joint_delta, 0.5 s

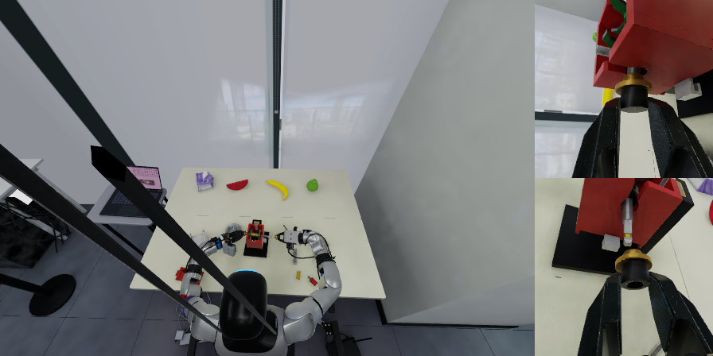R joints -57 -54 47 32 36 -20 59, 351 -98 112, 27 84 -47, 92 -8 39, 19. L joints -40 45 -15 27 21 -48 -32, 365 87 116, 53 -81 -24, -37 3 -93, 19. Camera -76 -66 1005, 67 3 -74, 1 -100 -3

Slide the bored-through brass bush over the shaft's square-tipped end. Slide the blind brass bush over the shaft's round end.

R500500500500500500500481 L500491495487505512497481
